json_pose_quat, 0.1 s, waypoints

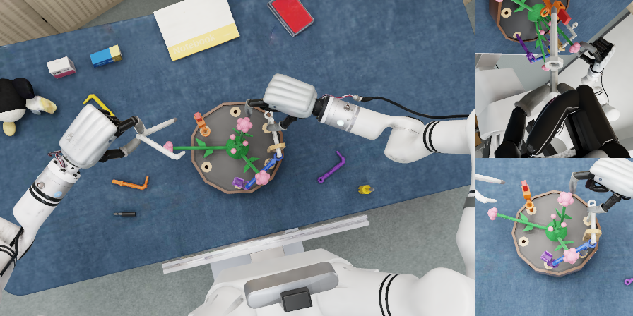R 375 -53 204, -38 67 -63, 65 68 33, 46, tips -23 95 123, -38 135 140, -30 83 79, -44 83 63, -60 81 54. L 383 203 305, -26 -81 -52, 65 -55 53, 10, tips 15 101 114, 42 113 137, 32 81 77, 43 81 61, 56 86 48. Camera 225 42 1008, 10 -2 -99, -24 -97 0
{"right": {"position": [0.375, -0.053, 0.204], "rotation": [0.314, -0.272, -0.862, -0.290], "gripper": 0.046, "thumb": [-0.023, 0.095, 0.123], "index": [-0.038, 0.135, 0.140], "middle": [-0.030, 0.083, 0.079], "ring": [-0.044, 0.083, 0.063], "little": [-0.060, 0.081, 0.054]}, "left": {"position": [0.383, 0.203, 0.305], "rotation": [0.402, 0.834, 0.255, -0.278], "gripper": 0.010, "thumb": [0.015, 0.101, 0.114], "index": [0.042, 0.113, 0.137], "middle": [0.032, 0.081, 0.077], "ring": [0.043, 0.081, 0.061], "little": [0.056, 0.086, 0.048]}}

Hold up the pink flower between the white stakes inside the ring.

{"right": {"position": [0.366, -0.045, 0.207], "rotation": [0.289, -0.244, -0.887, -0.267], "gripper": 0.053, "thumb": [-0.023, 0.096, 0.123], "index": [-0.038, 0.134, 0.140]}, "left": {"position": [0.384, 0.203, 0.305], "rotation": [0.403, 0.834, 0.255, -0.278], "gripper": 0.000, "index": [0.041, 0.112, 0.136]}}
